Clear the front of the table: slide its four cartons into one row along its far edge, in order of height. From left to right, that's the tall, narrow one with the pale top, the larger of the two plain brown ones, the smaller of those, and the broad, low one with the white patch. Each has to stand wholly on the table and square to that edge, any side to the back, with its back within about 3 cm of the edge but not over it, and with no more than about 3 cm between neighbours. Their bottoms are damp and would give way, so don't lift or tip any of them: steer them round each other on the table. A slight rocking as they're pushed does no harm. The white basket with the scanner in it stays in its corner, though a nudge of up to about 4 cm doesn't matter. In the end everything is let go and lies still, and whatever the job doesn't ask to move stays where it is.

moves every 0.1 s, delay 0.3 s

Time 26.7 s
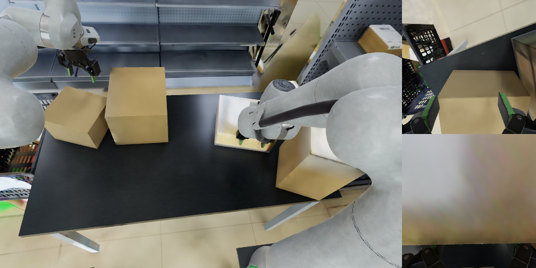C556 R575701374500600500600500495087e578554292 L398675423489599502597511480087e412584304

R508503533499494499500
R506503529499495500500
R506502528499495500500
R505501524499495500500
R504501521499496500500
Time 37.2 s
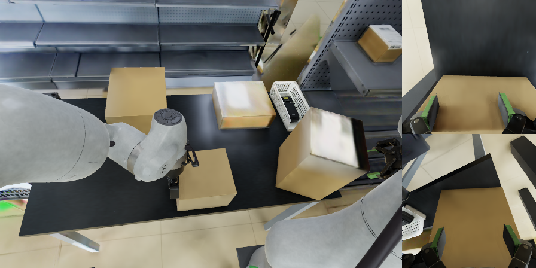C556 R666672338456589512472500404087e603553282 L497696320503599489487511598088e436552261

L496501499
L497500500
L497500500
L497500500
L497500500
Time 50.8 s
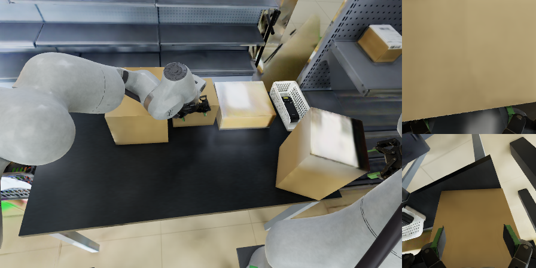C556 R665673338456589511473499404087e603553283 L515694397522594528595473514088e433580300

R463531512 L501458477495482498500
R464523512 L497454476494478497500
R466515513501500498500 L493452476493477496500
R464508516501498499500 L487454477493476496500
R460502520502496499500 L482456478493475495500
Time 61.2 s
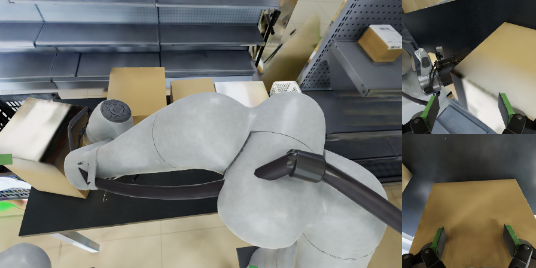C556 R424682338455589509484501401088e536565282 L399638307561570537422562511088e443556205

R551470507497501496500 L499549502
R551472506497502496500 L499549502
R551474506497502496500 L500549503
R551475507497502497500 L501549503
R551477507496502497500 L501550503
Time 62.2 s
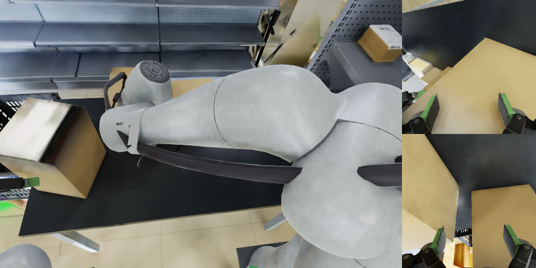C556 R451664356460591512474501403088e554554278 L399671307560570539422561511088e428548220

R549482508496500498500 L501527509
R549483507496500498500 L501516516
R550484507496500498500 L503507524499500501500
R550484506496500498500 L505503530499499502500
R550484505496499498500 L510503537499496502500
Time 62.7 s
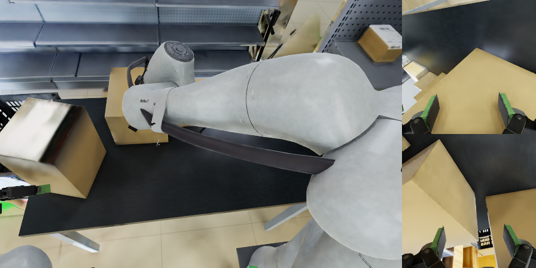C556 R468658366463592512468499405088e561551277 L400682309561569539423562510088e418546231

R549484504496499498500 L513504542498494502500
R549484502496499498500 L515504546497493501500
R549484502496499499500 L515504549497493501500
R549484500496499499500 L513504551497493501500
R549484500496499499500 L511505552497493501500
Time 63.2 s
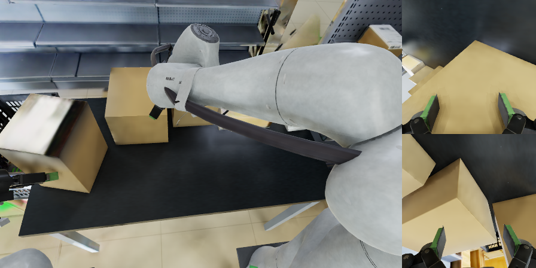C556 R483653374466593511464498407088e567549276 L403682321558569543422562507088e416546236

R549484498496500499500 L509506553497493500500
R548484497496500499500 L508506553497493500500
R548483496496499499500 L506506554497494501500
R547483495496499499500 L505506555497495501500
R547483494496499499500 L503506556497495501500
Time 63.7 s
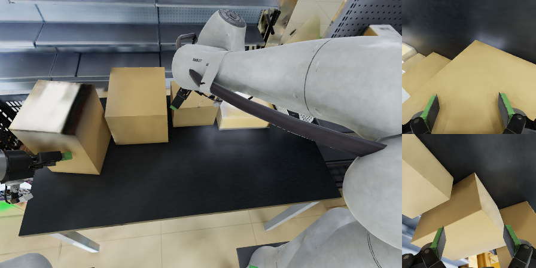C556 R502648381469595510459496409088e573548274 L407682340554568548422562500088e414547245

R547482493496499500500 L502506556497495501500
R546482493496499500500 L502506557497495501500
R546481492496500500500 L502506557498494501500
R546481491496500500500 L502505557498494501500
R545480491496500499500 L502505557498494501500
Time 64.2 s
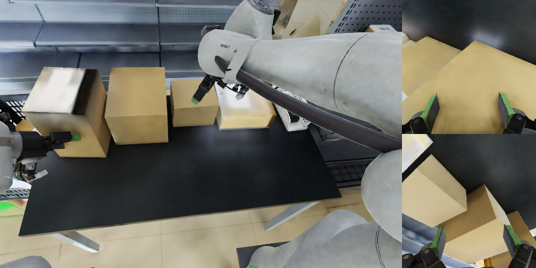C556 R520644384472596508454494411088e578547271 L408682358552569550422562496088e410549257

R545480490497499499500 L501505551498495501500
R544480489497499500500 L500505546498495501500
R544480487497499500500 L499505535498496502500
R544480486496499500500 L499504526499496502500
R542480485497499500500 L499503518499497502500
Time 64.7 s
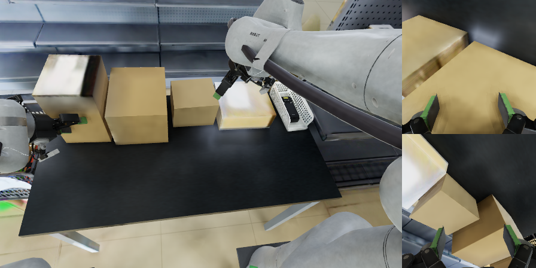C556 R538639386475596507449493414088e583547268 L408682374551569552423563492088e408553266

R537481485497499500500 L499502512499497502500
R529484485497498500500 L499501509499498502500
R523486485498498501500 L500501508499498502500
R518488485498497501500 L500501507499498502500
R515489486498497501500 L500501507499498502500
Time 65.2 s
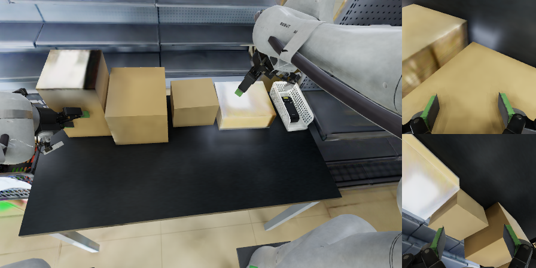C556 R552635385477597506445492417088e586546265 L408683377550569553423563491088e407554270

R513489485498497501500 L500501507
R510489486498496501500 L500500505
R508490487498496501500 L499500503
R505491487499496501500 L498500501
R505491488499496501500 L497500499
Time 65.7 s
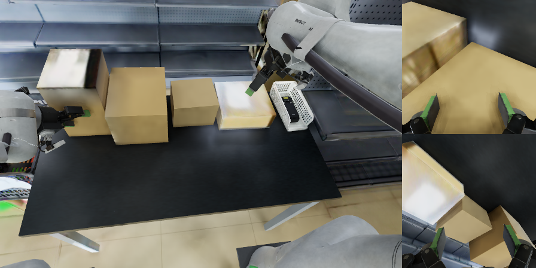C556 R559633384478597505443492418088e587546263 L408683379548570553422561489088e407554270

R505491487499496502500 L498500499
R506491486498496502500
R504491487498496502500
R502492487499495502500
R499492488499495501500
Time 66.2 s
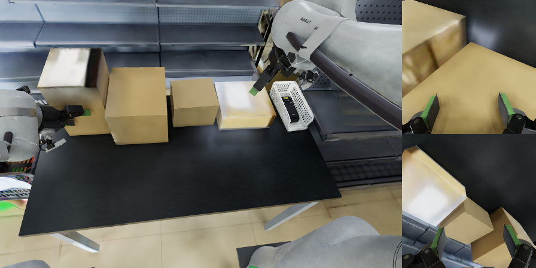C556 R562633384478597505442492419088e588546263 L408683380548570553422561489088e407555271

R498493489499495501500
R498493488499495502500
R497493489499495502500
R497493490499496502500
R498495493
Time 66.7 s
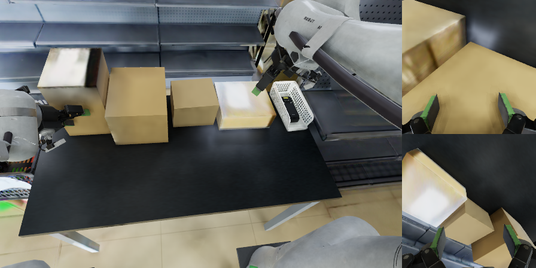C556 R563632383478598504444491418088e589546262 L407683380547570553422561489088e407555271

R498497496
hold
R498502500
R498503501
R498503501
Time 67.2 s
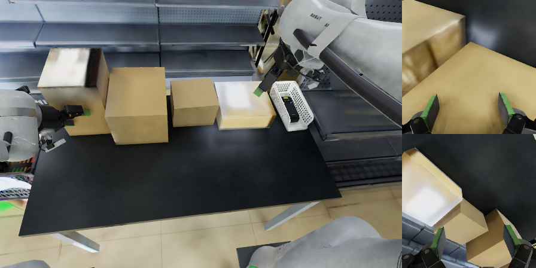C556 R563630381477597503446490416088e589546260 L407683380548570553422561489088e407555271

R498503501
R498503501
R498503501
R498502502
R499502502
R499501502
R500501503
R500501503
R500501503 L500498492
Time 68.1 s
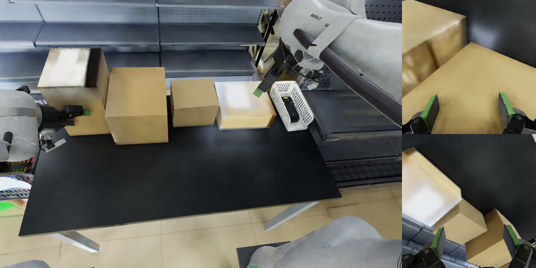C556 R562630380477597503446489416088e589546260 L408683380548570553422562489088e408555270

R500501503 L501497485
R500501503 L502489481
R500501503 L502480478
R500500503 L503467475
R500500502 L503459471
L503455467
L503454463
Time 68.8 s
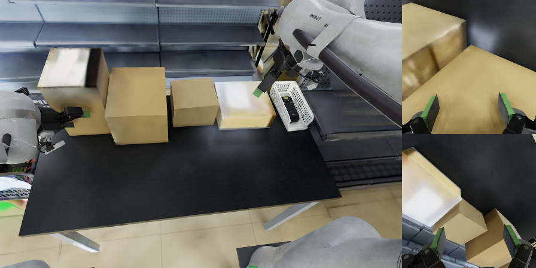C556 R562631381477597503446489416088e589546260 L408680377548570553422562490088e409552265

L503457464
L503462466
L501474473
L500485480
L499494485
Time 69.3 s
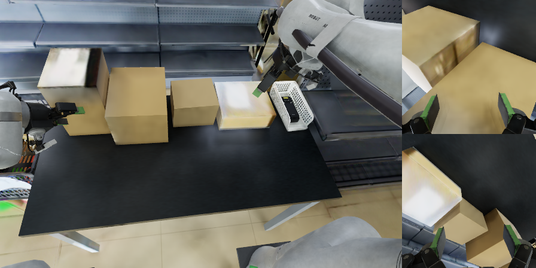C556 R562631381477597503446489416088e589546260 L410667370548569554422562490088e413548254

L498498489
L498499491
L498498493
L498497495
L500497496
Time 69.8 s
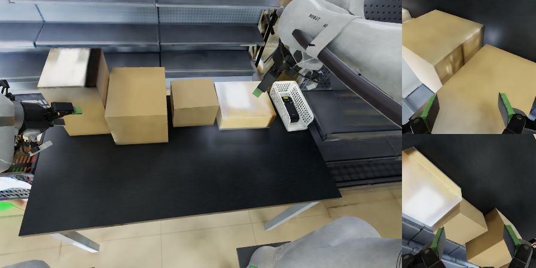C556 R562631381477597503446490416088e589546260 L410664366548570553422562490088e416547247

L501498498
hold
hold
hold
hold
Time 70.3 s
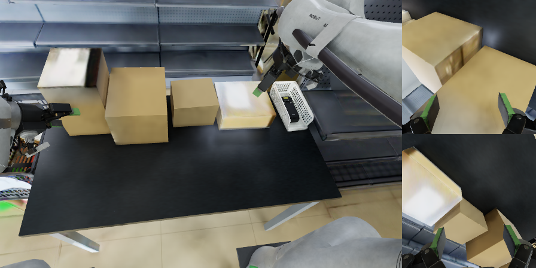C556 R562631381477597503446490416088e589546260 L410663364548570553422562489088e416547245

L499501501
L499501501
hold
hold
hold
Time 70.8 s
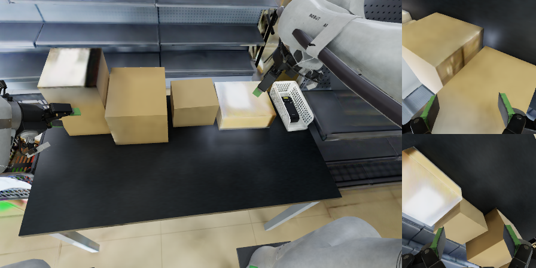C556 R562631381477597503446490416088e589546260 L410663364548570553422562489088e417547245

hold
hold
hold
hold
hold
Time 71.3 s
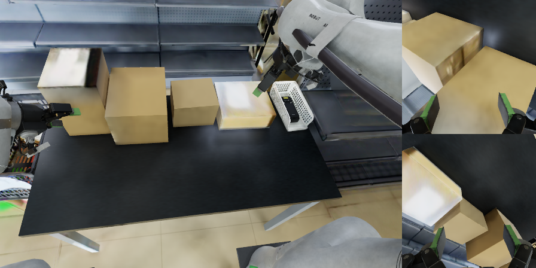C556 R562631381477597503446490416088e589546260 L410663364548570553422562489088e417547245

hold
hold
hold
hold
hold
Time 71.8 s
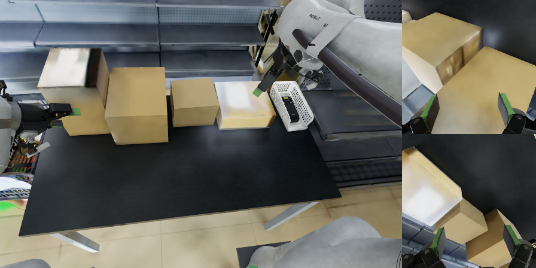C556 R562631381477597503446490416088e589546260 L410663364548570553422562489088e417547245

done
